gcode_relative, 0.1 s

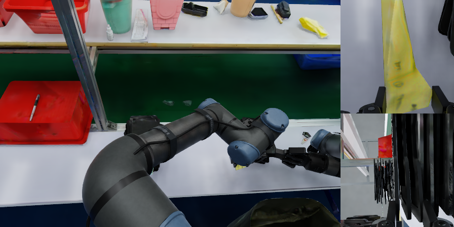R 394 -510 85, 35 93 -13, -5 -12 -99, 26. L 351 -346 86, 0 1 -100, 3 -100 -1, 45. Camera 1 4 904, 59 -8 -81, -5 -100 6

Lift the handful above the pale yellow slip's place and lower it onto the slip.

T1 G91 G1 X0.3 Y-0.3 Z6.3 A0.4 B-0.1 C0.0 S0.2
T2 G91 G1 X0.0 Y0.0 Z0.0 A0.0 B0.0 C0.0 S4.8
